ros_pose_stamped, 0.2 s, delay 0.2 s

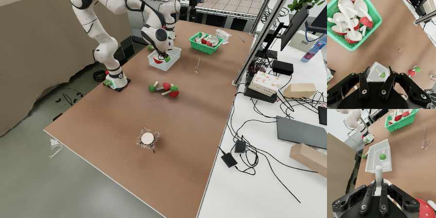R 323 -264 262, -36 56 -75, 89 -3 -45, 19. L 380 250 358, 15 -24 -96, 55 -79 29, 65. Camera 851 -1144 874, -31 51 -80, 87 48 -2
right_pose: {position: {x: 0.3233, y: -0.2643, z: 0.2622}, orientation: {x: -0.717, y: -0.599, z: -0.046, w: 0.354}}
right_gripper: {position: 0.0186}
left_pose: {position: {x: 0.3800, y: 0.2504, z: 0.3576}, orientation: {x: 0.945, y: 0.294, z: 0.035, w: 0.140}}
left_gripper: {position: 0.0649}

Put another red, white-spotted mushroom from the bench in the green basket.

right_pose: {position: {x: 0.3182, y: -0.1840, z: 0.2768}, orientation: {x: -0.681, y: -0.601, z: -0.048, w: 0.415}}
right_gripper: {position: 0.0002}
left_pose: {position: {x: 0.3460, y: 0.1830, z: 0.3707}, orientation: {x: 0.937, y: 0.302, z: 0.059, w: 0.164}}
